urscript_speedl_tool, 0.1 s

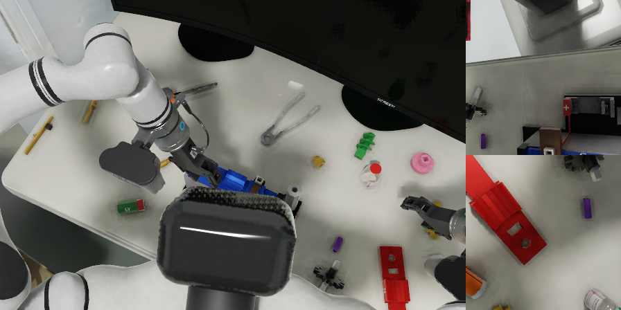R 337 855 282, -15 89 43, -75 -39 54, 47. L -50 797 330, 30 95 -10, -83 31 47, 36. Camera 981, 0 91 42, 100 0 0

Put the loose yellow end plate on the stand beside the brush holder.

speedl(in_tool([-0.122, -0.154, 0.103, 0.67, 0.19, -1.11]), a=5) # right
rq_move(67) # right
speedl(in_tool([0.018, 0.090, -0.073, 0.43, -0.51, 0.09]), a=5) # left
rq_move(105) # left
